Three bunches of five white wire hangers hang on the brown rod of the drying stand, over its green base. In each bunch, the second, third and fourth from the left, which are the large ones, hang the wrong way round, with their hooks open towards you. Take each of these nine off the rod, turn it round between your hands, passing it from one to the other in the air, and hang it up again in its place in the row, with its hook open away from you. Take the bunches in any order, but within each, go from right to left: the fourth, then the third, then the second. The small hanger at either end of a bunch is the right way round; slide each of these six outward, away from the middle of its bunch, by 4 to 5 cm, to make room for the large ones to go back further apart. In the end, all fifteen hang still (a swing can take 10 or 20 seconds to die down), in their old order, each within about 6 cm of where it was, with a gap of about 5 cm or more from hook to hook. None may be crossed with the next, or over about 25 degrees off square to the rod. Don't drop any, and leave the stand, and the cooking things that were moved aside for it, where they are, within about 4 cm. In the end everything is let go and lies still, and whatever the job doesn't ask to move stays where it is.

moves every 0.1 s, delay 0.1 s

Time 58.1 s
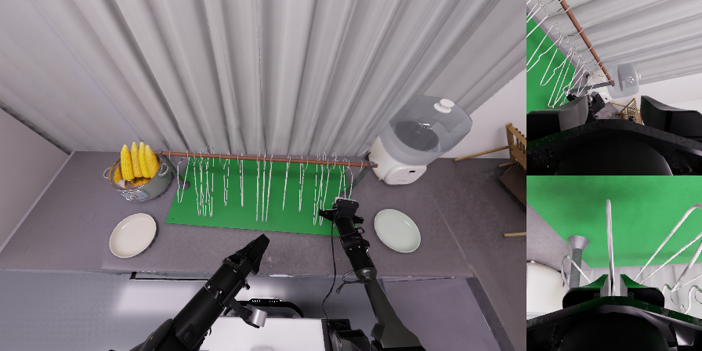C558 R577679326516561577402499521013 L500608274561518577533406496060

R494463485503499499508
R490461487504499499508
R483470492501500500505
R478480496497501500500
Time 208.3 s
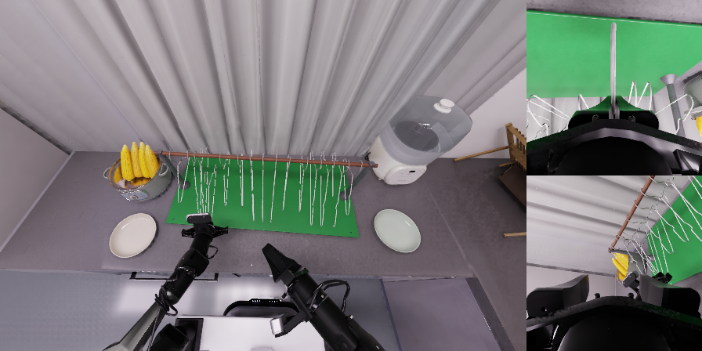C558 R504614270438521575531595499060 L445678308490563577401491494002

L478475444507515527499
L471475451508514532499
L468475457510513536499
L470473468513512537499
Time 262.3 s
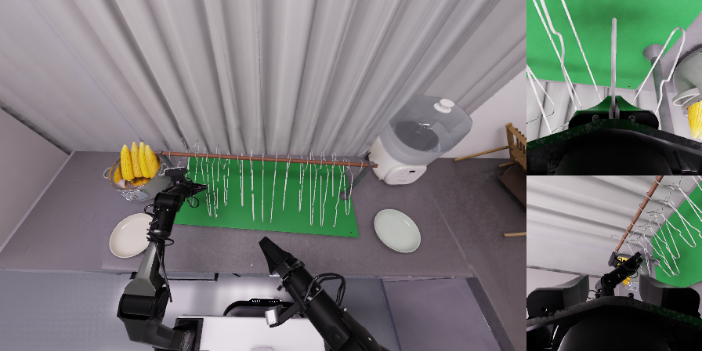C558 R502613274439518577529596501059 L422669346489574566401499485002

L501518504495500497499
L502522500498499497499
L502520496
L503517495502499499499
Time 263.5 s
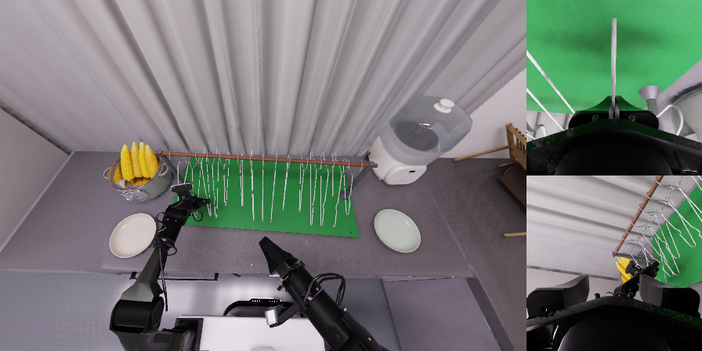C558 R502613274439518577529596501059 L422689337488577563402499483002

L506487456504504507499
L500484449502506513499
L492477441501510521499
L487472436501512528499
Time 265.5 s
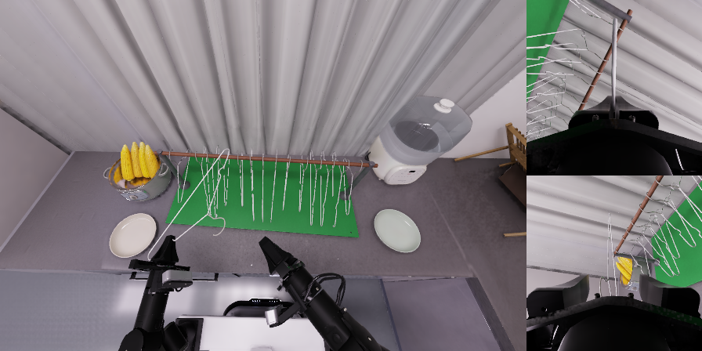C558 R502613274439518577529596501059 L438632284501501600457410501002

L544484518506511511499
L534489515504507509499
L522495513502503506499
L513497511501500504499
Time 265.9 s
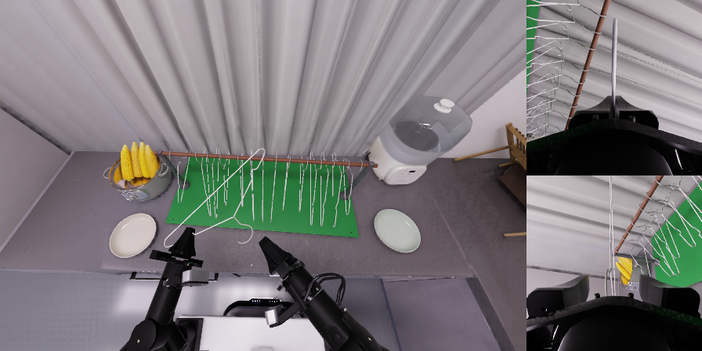C558 R502613274439518577529596501059 L451627287517495598465406501002

L506499511500498503499
L503501511499496503499
L501503511499495503499
L499504511499494503499
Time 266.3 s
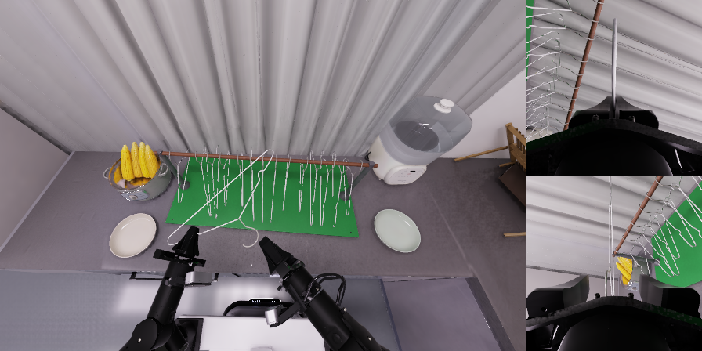C558 R502613274439518577529596501059 L453626287520493598466406501002

L499504511499494502499
L499504511498494502499
L497504509498495501499
L496501505499496501499
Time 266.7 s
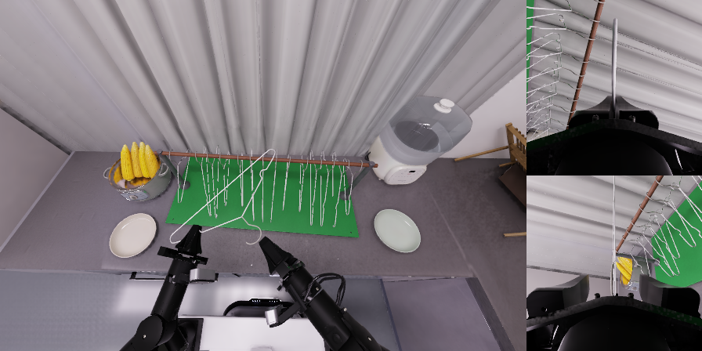C558 R502613274439518577529596501059 L454627288518494598467405501002

L496500502
L497500501
hold
hold
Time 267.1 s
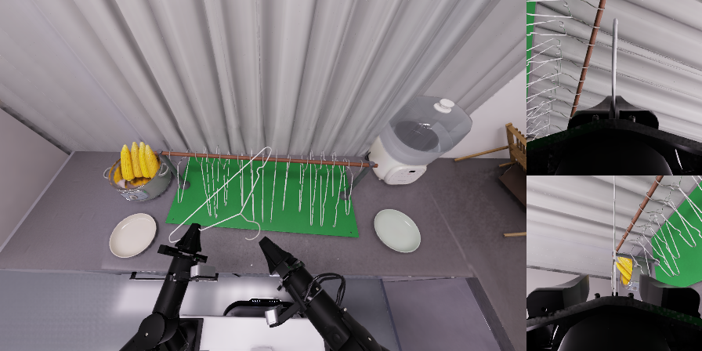C558 R502613274439518577529596501059 L453627289516495599468405500002

hold
R498500502
R496500504
R491500511499499499500
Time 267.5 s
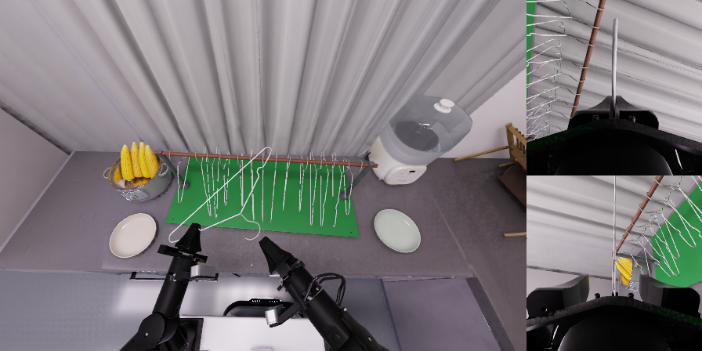C558 R502613274439518577529596501059 L453627289516495599468405500002

R486500518499499498500
R480501524
R477502527
R478501525
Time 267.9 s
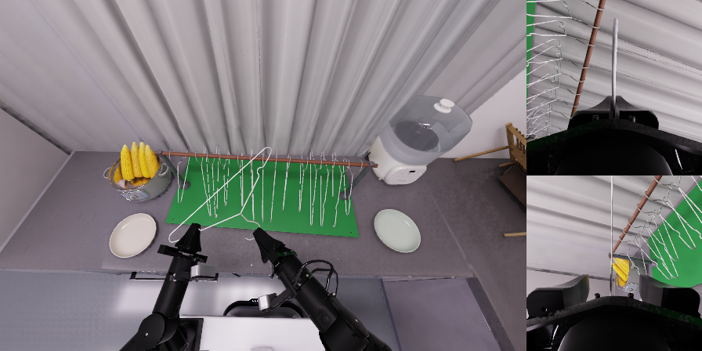C558 R497615282439522576533595499059 L453627289516495599468405500002

R480499522
R486495514501498502467
R492492508502498502467
R497490501502499503460
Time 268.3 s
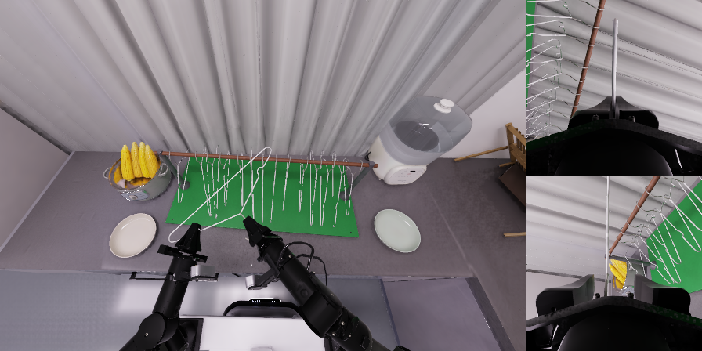C558 R491618289439524576534594498030 L453627289516495599468405500002

R500489498502499503471
R501489497502499503484
R502492497
R502493497
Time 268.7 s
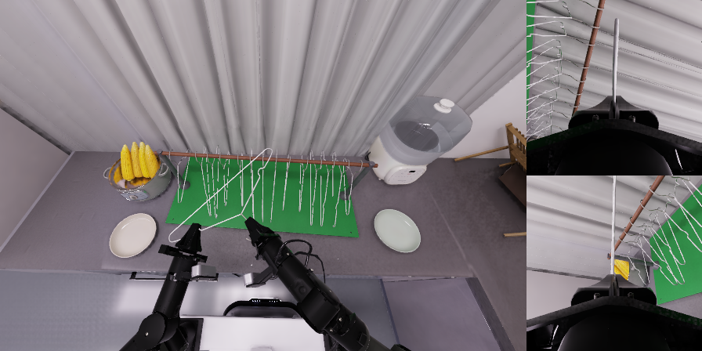C558 R491617289439522576533594500002 L453627289516495599469405500002

R502493497
R502494497
R502494497
R502495498
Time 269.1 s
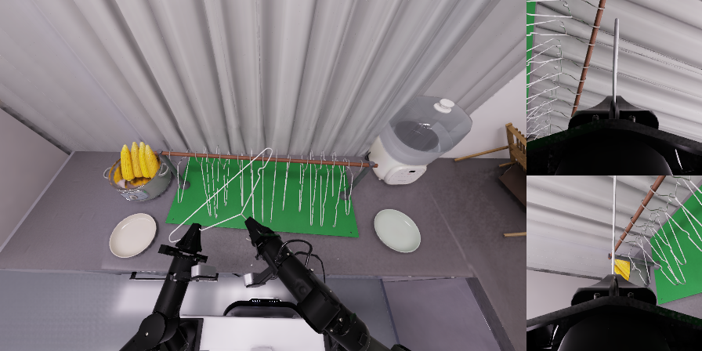C558 R491617289438521576533595500002 L454627289516495599468405500002

R502495498
R502496498
R501497498
R501497498
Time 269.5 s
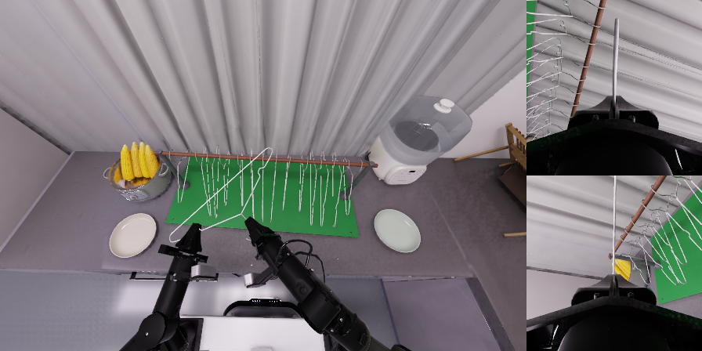C558 R491616288438521576532595500002 L454627289516495599468405501002

R501497499
R501497499
R501498499
R501498499
R501498499
R501498499
hold
L500500500500500501540
L500500500500500501540
L500500498500500500540
R497504502 L501500496500500498528
R497505502 L502500490500500498514
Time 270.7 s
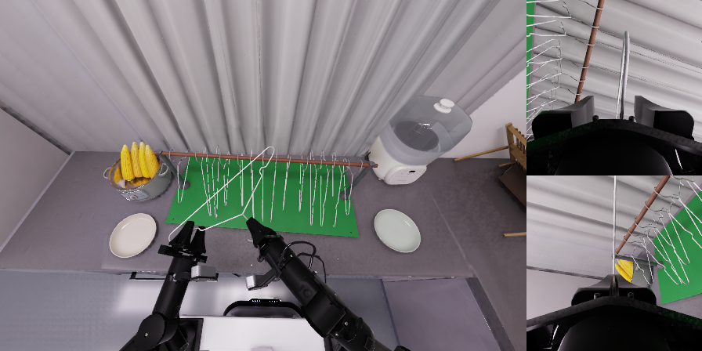C558 R492614288438520576531595501002 L453627289515495599469405500050

R497505502 L505500485499501499505
R497505502 L506500481
R497505502 L506501478
R497504502 L506501480
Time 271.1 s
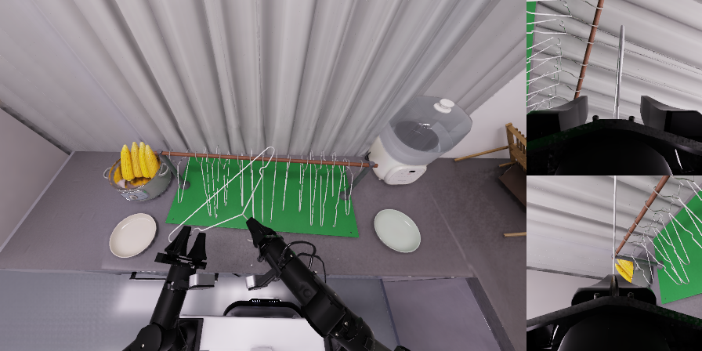C558 R492614288438520576531595501002 L454626284515495599468405500060

R498504502 L505501483
R499502501494502507499 L505501489
R500501500489503514499 L506501493
R500501500477507529499 L506500497
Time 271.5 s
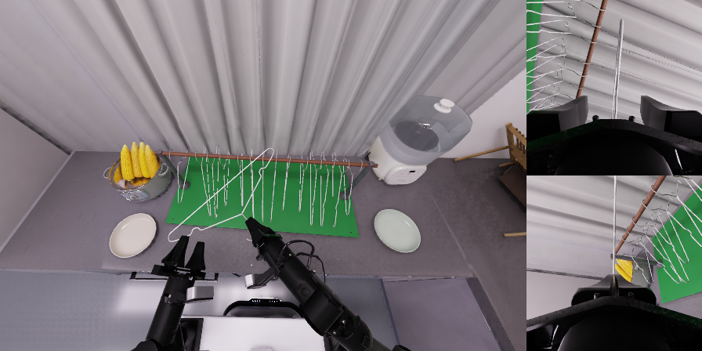C558 R491615288438520576526596495002 L454626278514497599467406501060

R500501500468510540499 L506500499
R500500500459512551499 L506499499
R500501500455513556499 L506499500
R500501500453514559499 L507499500
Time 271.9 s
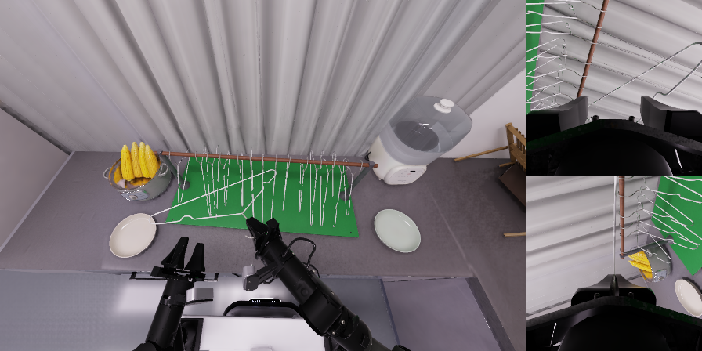C558 R491615288439521577483591462002 L454626278514497599467406502060

R500501500452514560499 L506500500
R500501499451514560499 L505500500
R500501499452514560499 L505501500
R500500499451514560499 L504502501
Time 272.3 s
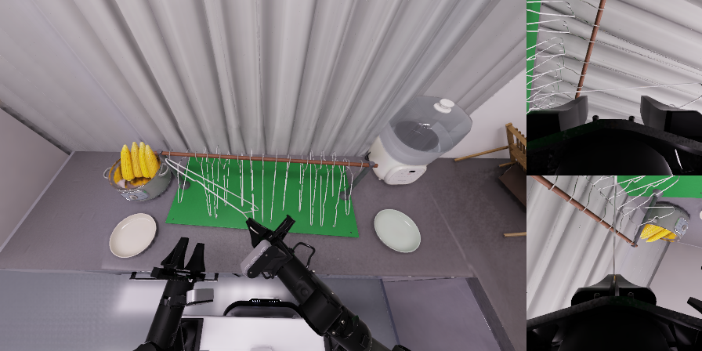C558 R491615288440522577426521436002 L454626278514495599467405500060

R500500500451515560499 L503502500
R500500500452515559499
R501499500453515559499
R501497499458513553499
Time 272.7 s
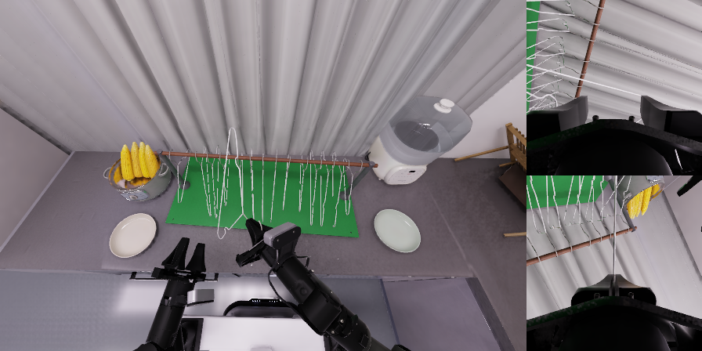C558 R490615288439524576430439463002 L454626277515495599468405500060

R501497499462512548499
R502497500473509534499 L501500502499499499500
R502497500481506524499 L501501505
R502497500491503512499 L502501511498498498500
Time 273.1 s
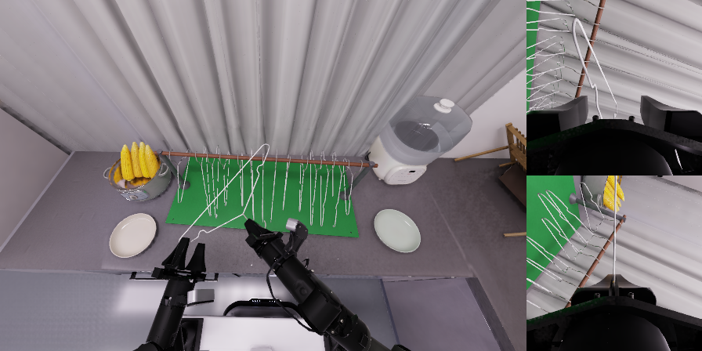C558 R491615288438525575462407499002 L455626278515495599467405501060

R502497500497502505499 L502501516497497498500
R503497501 L499501519497498498500
R503497501 L496500519
R503497501 L495500518
